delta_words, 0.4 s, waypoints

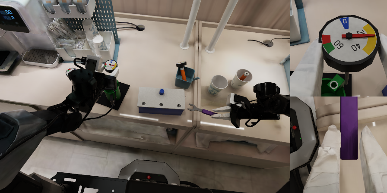R 285 655 255, -68 70 22, 33 2 94, 16. L -130 513 379, 28 33 90, 96 -4 -28, 50. Camera 762, 0 89 45, 100 0 0

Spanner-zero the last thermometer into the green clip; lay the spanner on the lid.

R right 0 ccw 1 tipright 1 close 16 L left 35 up 5 away 13 tipaway 1 ccw 6 tipright 1 close 42
